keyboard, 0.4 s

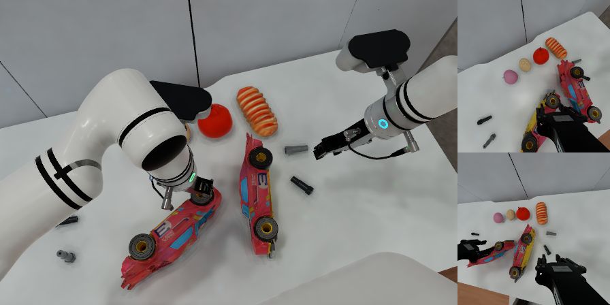R 178 565 288, -28 95 14, 92 22 33, 34. L -71 599 229, 3 98 19, 98 1 -21, 47. Camera 748, 0 89 45, 100 0 0

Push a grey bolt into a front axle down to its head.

R> f24 w17 i4 q14 l5 x1 L> a17 r13 s8 k1 q16 l1
